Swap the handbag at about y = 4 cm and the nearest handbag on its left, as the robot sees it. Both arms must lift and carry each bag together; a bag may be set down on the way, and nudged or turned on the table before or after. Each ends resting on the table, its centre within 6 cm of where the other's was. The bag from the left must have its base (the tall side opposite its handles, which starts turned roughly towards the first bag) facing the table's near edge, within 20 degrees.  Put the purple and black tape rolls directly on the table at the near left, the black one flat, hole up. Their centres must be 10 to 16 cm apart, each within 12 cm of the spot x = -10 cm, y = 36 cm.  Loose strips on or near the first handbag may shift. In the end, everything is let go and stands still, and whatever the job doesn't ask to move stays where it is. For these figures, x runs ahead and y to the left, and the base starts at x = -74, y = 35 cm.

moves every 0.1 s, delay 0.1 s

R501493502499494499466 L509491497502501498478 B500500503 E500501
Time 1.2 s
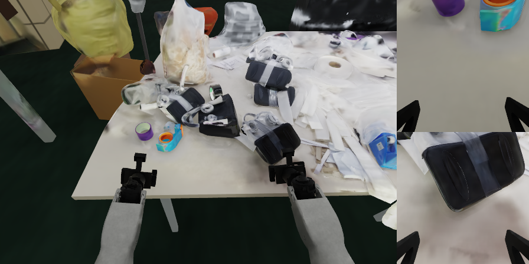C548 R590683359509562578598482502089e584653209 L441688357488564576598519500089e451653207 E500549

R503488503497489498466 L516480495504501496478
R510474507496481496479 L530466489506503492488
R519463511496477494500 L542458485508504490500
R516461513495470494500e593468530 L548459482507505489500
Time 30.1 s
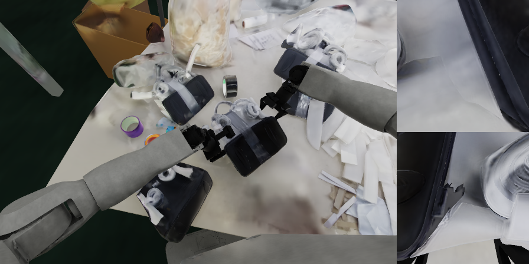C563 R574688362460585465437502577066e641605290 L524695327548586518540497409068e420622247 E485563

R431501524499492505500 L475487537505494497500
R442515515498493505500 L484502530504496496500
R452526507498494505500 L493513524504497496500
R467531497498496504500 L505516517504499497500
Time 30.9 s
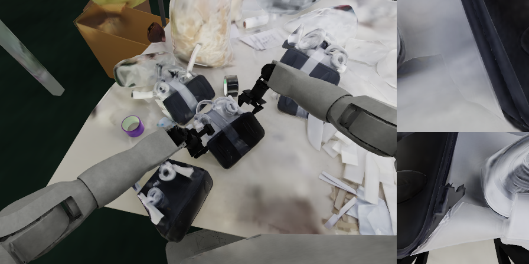C563 R557701374462584462431501573066e613614301 L509710335546586522547498412068e420622246 E485563

R480513492499498504500 L516495513505501496500
R479509492499498504500 L516491512504501497500
R478504491499497503500 L514490511504500498500
R478502491499497503500 L513490511504500498500
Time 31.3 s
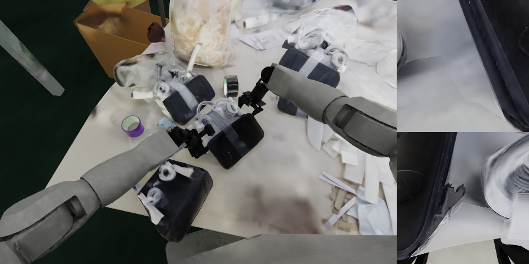C563 R558704374461584463432501573066e611615301 L510711336547585523547497412068e421623247 E485563

R478502491498497503500 L513489511504500498500
R478502491498497503500 L513489511504500498500
R478501491499497504500 L513489511504500498500
R478501490499498504500 L513489511504500498500
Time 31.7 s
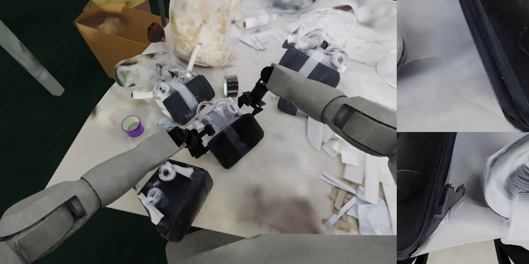C563 R558704374461584463431501573066e610615302 L510711336547585523547498412068e422623247 E485563

R478501490499498504500 L514489511504500498500
R479501490498498503500 L513489511504500498500
R479502490498497503500 L514489511504500498500
R478502490499498504500 L513489511504500498500
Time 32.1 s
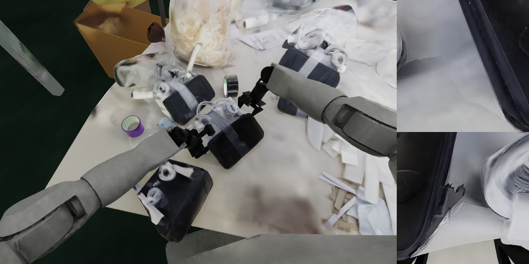C563 R558704374461584463431501573066e610615302 L510711336547585523547497412068e421623246 E485563

R486504496499498504500 L505489506504500498500
R495507501498498503500 L497489500504500498500
R502501508498498503500 L488484495504501498500
R509492515 L480481491
R512473517 L478469492
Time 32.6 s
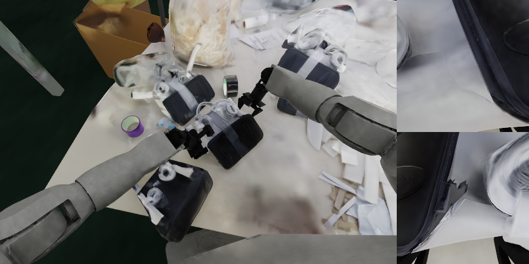C563 R558706375460582459429500571066e607615303 L509708335549583526546500411068e417622244 E485563

R512457517 L479457494
R510442512 L489441498
R512435509 L495432501e479482496
R504435495502502499500 L491432492501499499500e475482488
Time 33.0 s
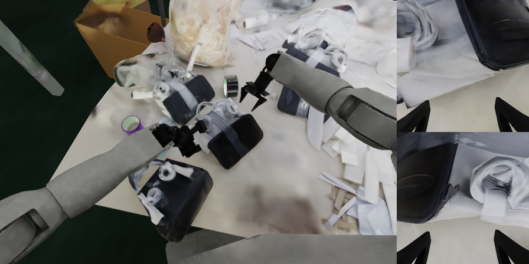C563 R559689379459581459429500570066e613610304 L502691332549584526547500412068e407615239 E485563

R496438484502503499500e552474490 L486437480
R485459463501504499489e551480482 L470463460500497500500
R480479450500506498489 L456484450501495500500
R475495441500506499494 L450500439500494500500e458479433
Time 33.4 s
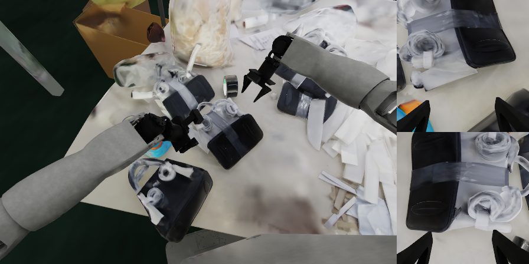C563 R554668372457582463433498574059e630603301 L497668325550582530549502413068e396608231 E485563

R475506438499506499500 L449505431499494499500e459473427
R475508440499506498500 L447502430500494499500e460466423
R474506441500506498500 L444502426500494498500e462458418
R473503442500506499500 L439503421501493499500e464450413
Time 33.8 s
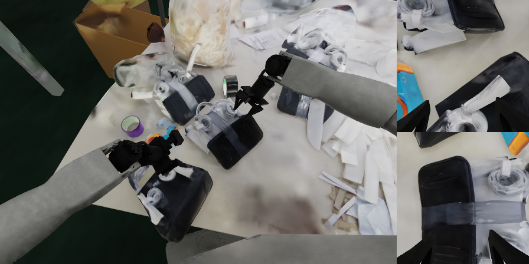C563 R542668349454583467440499580055e642603292 L483670307548581532554501416068e385601211 E485563

R476504444500506499500 L439503421501493499500e468444414
R487504465500503499500 L449501433500494499500e475450429
R485500464500503499500 L450500433500494499500e478445431
R492499480500504498500 L459498444500495499500e484452445
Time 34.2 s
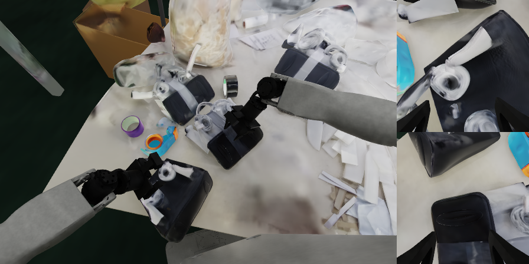C563 R533669329453583470446500584055e646604286 L470671289548580535559501419068e378590192 E485563

R483493467501504499500 L459498445500495499500e487448447
R490497479501503499500 L467498456500496500500e491457460
R484491465500502500500 L467497456500496500500e493455462
R491494479 L476496468
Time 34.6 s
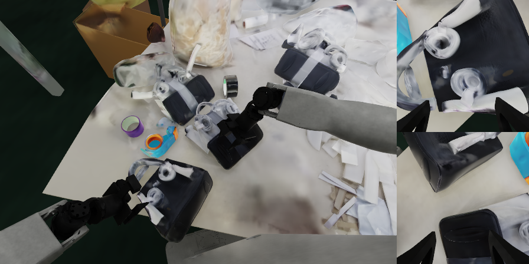C563 R528666319452584473450499587055e648605283 L457670273547579539563501422068e374575177 E485563

R484488468500504500500 L476497466499497500500
R490493480500503499500 L483496476
R490492477500502500500 L483495476500498499500
R491494481e499508493 L482497477
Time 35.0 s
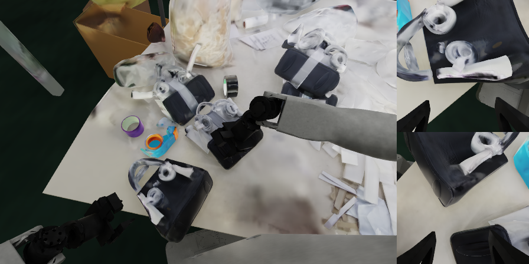C563 R523662309451584475454499589055e649606282 L449668262546579541566501425068e374562167 E485563

R493495486e499507494 L489498485
R498500493 L496499494
R500502498 L503498500
L505498501
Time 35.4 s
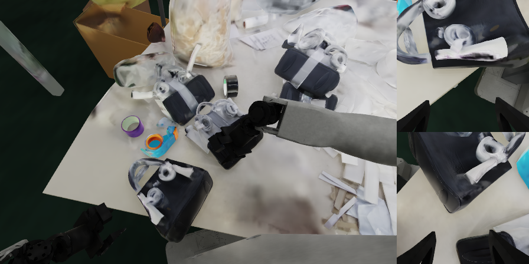C563 R521660305451584476454499589055e649607280 L444669256545580541567500426068e374556164 E485563

R501502501 L503498501
R501502501 L503499501
L502499501
L502499501
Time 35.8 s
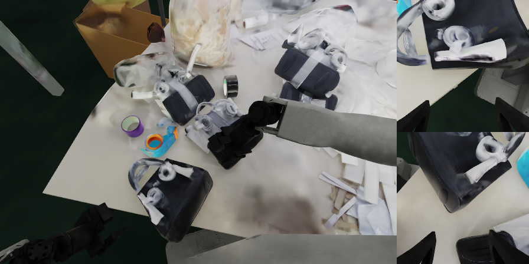C563 R521660305451584476454499589055e649607280 L445668256545579541567500426068e374556164 E485563

hold
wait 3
R503510497499503502500 L500511504500502500500
R507520493498506504500 L500522507500505500500
R507540488497506504500 L502541511500505500500
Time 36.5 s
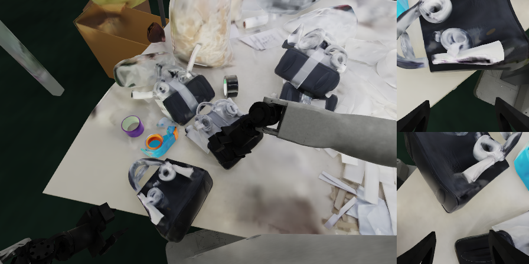C563 R521661306448583478457497590055e649608278 L446670257547579540565500424068e374559165 E485563

R507554485496504503500 L504553510500504500500
R499557489497502502500 L509556509
R490553490 L514555506
R481543491 L515546509
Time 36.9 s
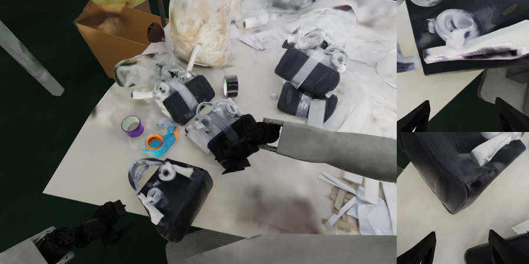C563 R524682301445580478462500593055e650613272 L447688261548579538561500421068e375575172 E485563

R477535493 L516539511
R477522493 L518526512
R477513493 L517517513
R477502492e484515496 L517507512
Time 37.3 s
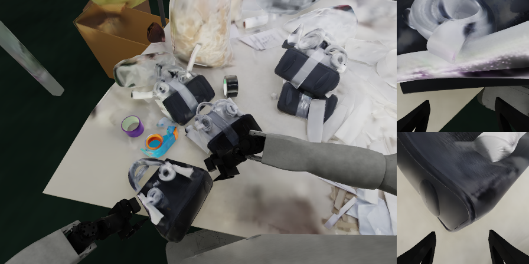C563 R516694299444580477462500592055e642621270 L454701265549579538561500421068e378588178 E485563

R477497490e485514497 L519500512e507517504
R478494488 L522495512e506515504
R479493486 L526492512
R481482486 L523480511503500497500
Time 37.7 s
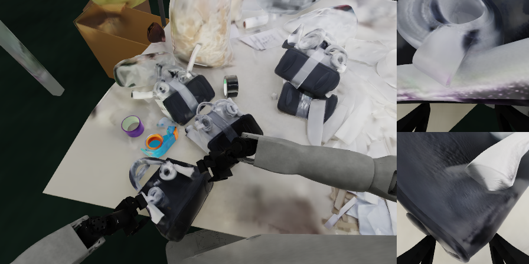C563 R511695298446582480464499593055e638625270 L456704267545582535562500421068e380592179 E485563

R483470487499498503500 L523469509503501496500
R484454488499497505500 L522452509504502494500
R484443488498497506500 L521440510504502493500
R484440488498497506500 L521435510504502493500
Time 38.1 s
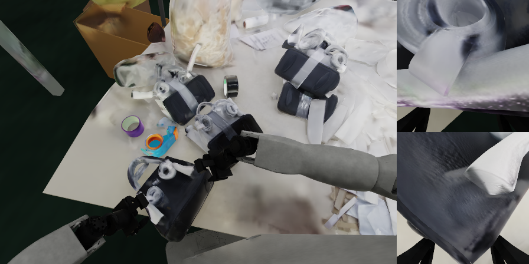C563 R511687298448584482466499594057e639624271 L456697267542584535563502422068e379589178 E485563

R485442486498496506500 L522436508503502493500
R486452484497496505500 L523446506503503493500
R487460484497496505500 L523454506504503493500
R487475483497496505500 L523469505503503493500
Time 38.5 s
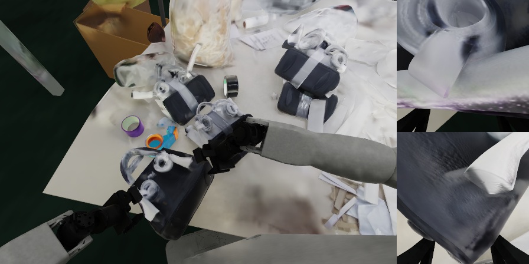C563 R510670300448584484467498594057e641620275 L455680268541584536563502423068e376579176 E485563

R488485483497495505500 L524478504503502493500
R488490483497495505500 L524484505503502493500
R488491483497496505500 L524484505503503492500
R488491482497496505500 L524484505503503492500
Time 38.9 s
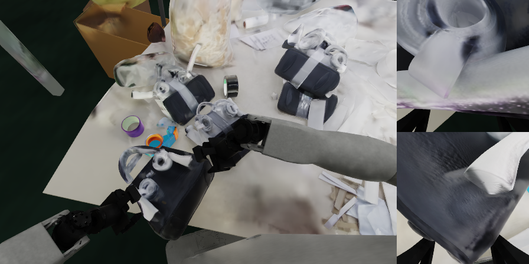C563 R510667300447583484467497594057e641619275 L455677268541584536563502423068e375577175 E485563

R488491483497496505500 L524485505503503492500
R487491483497496505500 L523485506503503493500
R487491483497496505500 L523484506503503493500
R496491482497498505500 L531484509503505493500
R505491481497500505500 L539484512503507492500
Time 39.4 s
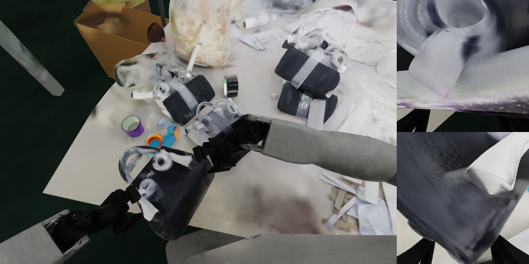C563 R510667299447583484467497594057e642618274 L455677268541584535563502422068e375578176 E485563

R519492479497504504500 L552484517504511492500
R527493478497506504500 L560483519504513492500
R532494477497507504500 L565482520503514492500
R533495476496507504500 L567482518502515491500
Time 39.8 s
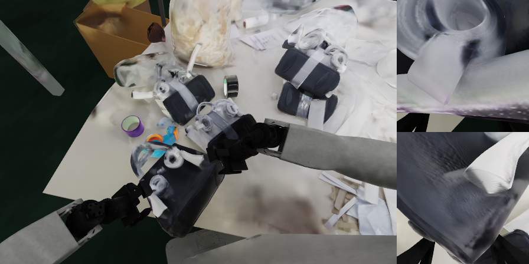C563 R522666299446583490477497597057e652612268 L464678273543585531555502416068e377586182 E485563

R531495476497507505500 L566481518503515490500
R530494477497507506500 L567480517503515490500
R529493477497507506500 L568480516502516491500
R530492477497508506500 L570480516501516491500
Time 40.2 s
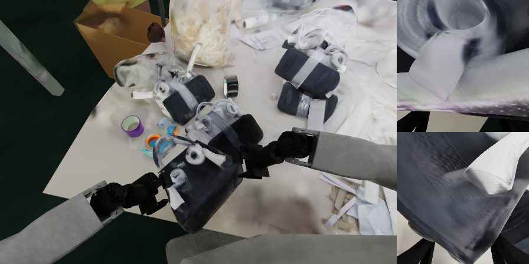C563 R539667297445583498492497600057e666599259 L478678280548585524542502409068e381597193 E485563

R528491478498508506500 L572480516501517490500e525536543
R513491479498504506500 L557480508501512490500e519525528
R511490479497503506500 L558480507501512490500
R498487480497501509500 L545481501501509491500
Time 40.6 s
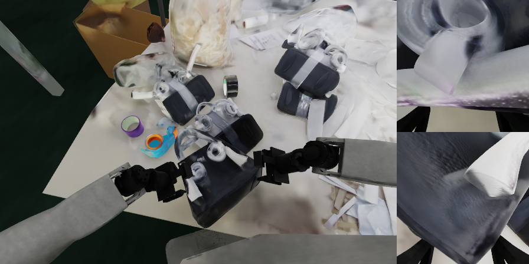C563 R554669295447585507506496600057e676582255 L491677287551584516529501404068e387606206 E485563

R503486483498503509500 L554481508501512492500
R498486484498502508500 L546481504501510492500
R504485484498504508500 L556481509501512491500
R497485485498502509500 L546480504501510491500
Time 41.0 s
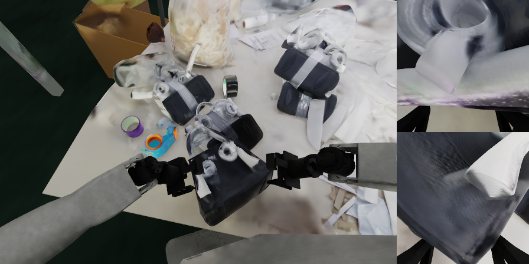C563 R563669293448585511514496599057e679569255 L499677290553584511521500402068e392610214 E485563

R502484486499504509500 L555481507501512491500
R496485486498502509500 L547480502501510491500
R502485487499504508500 L555482507501512492500
R494485489499502509500 L545481502501510492500
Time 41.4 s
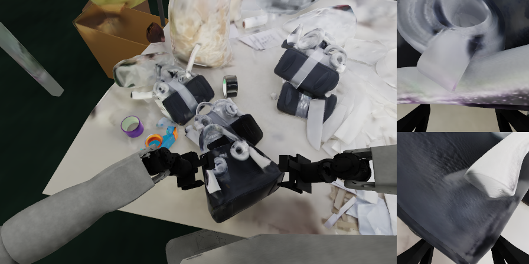C563 R571669292449585515522496597058e680556258 L508677294554584506512499401068e397613224 E485563

R502485489499505509500 L555481507501512492500
R508484490499507509500 L562481509501514492500
R516485491500509508500 L571482513501517492500
R516485495501509507500 L573480513501517492500
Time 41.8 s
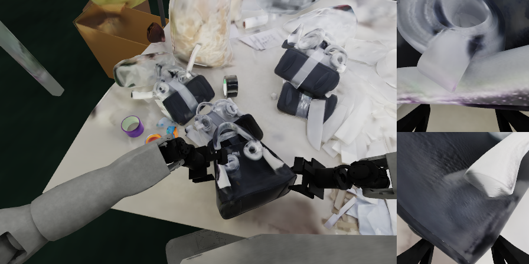C563 R582669289450584520534497594058e680544260 L519678300555584499500499400068e405616236 E485563

R513485496501509508500 L571480512500517492500e549509546
R512486497501509508500e493471508 L571481510500516493500e551508543
R512486500502509507500e493474507 L572482509500516493500
R512487500502509507500 L572483507499516493500
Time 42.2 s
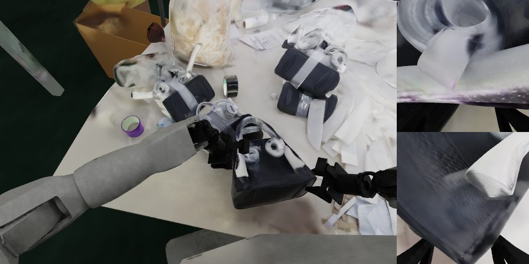C563 R596668288455584529550497587058e677531262 L537677309554583490483499401068e420617252 E485563

R510487502502509508500 L571483507499516493500
R510488506503508507500 L570483507499515493500
R508495508503508507500 L568490505499515494500
R507502509503508507500 L567497503498515494500
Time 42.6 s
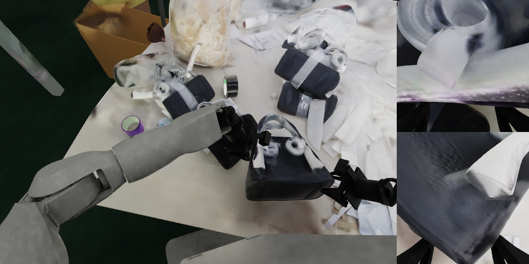C563 R609669286460585535563497578058e676525263 L554677317553583481467499406068e438617266 E485563

R500514509503506507500 L559509499498512494500
R495523509504504507500 L551518495498510494500
R486530508503502508500 L539525490497507495500
R480532507503500508500 L531528486497505495500e534519490
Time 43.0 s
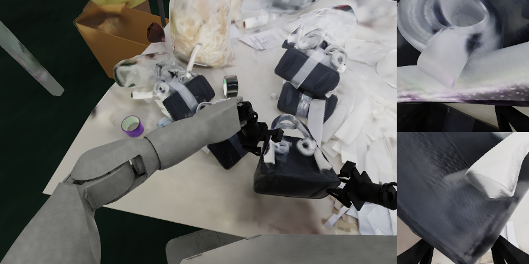C563 R618678287465585540570496571058e678531261 L566686323551583476456501410068e455617272 E485563

R477525508503499508500 L525522484497504495500e526518488
R477517509504498508500 L523516482496503494500
R477509510504498507500 L524507483497503494500
R478505513504498506500 L525501487498503494500
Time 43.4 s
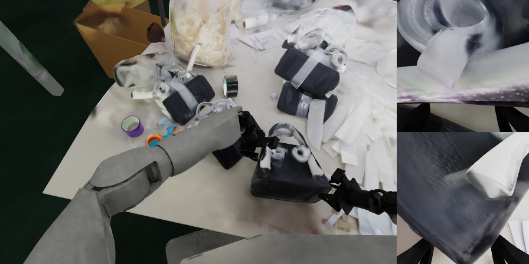C563 R618691285464584539571498570057e681545257 L567699323550583474455499411068e462622270 E485563

R478503512504498506500 L525500486498503494500
R478503512504498507500 L525500486497503494500
R478499511504498507500 L524496485497503494500
R477495509503499507500 L524492485498502495500e510506495
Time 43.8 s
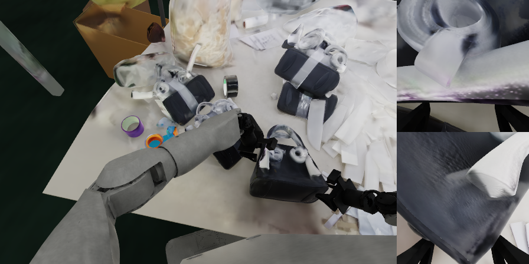C563 R619695286464584540571497571058e681550255 L567703323550582474455499411068e464623269 E485563

R477493509502499506500 L524490484498502495500e508506495
R477493509502499506500 L524491483498503495500
R477493508503499507500 L524489484498503494500
R477492508503498507500 L524489484498503494500
